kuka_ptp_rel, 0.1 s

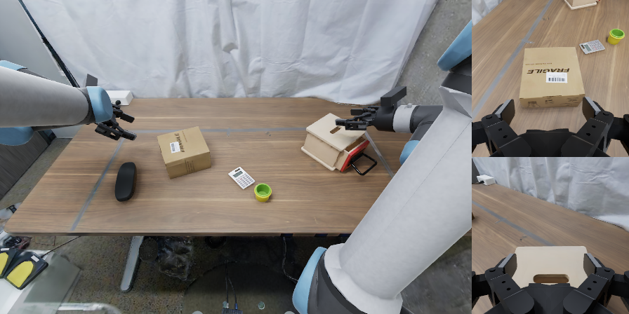R joints -223 -69 122 -159 -28 289, 618 -343 175, 69 56 -46, 62 -78 -1, 85. L joints -166 -74 110 -133 -135 79, 551 344 192, 25 -66 -71, -93 -36 0, 85. Camera 10 24 622, 69 0 -72, -1 -100 -1

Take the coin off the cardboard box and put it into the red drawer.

R: PTP_REL {A1 -0.04, A2 -0.05, A3 0.04, A4 0.05, A5 0.01, A6 -0.08}
R: GRIP(85.0)
